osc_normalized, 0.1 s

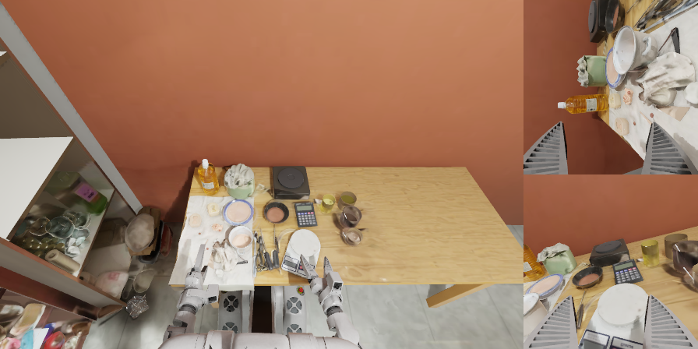R 367 -223 175, 92 13 -37, 4 -97 -26, 102. L 361 257 180, 93 -1 -37, -37 1 -93, 119. Camera -44 -5 1241, 64 2 -77, 2 -100 0

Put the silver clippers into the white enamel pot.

[0.008, 0.131, -0.049, -0.049, 0.012, 0.169, -0.33, 0.000, 0.000, 0.000, 0.000, 0.000, 0.000, -0.98]
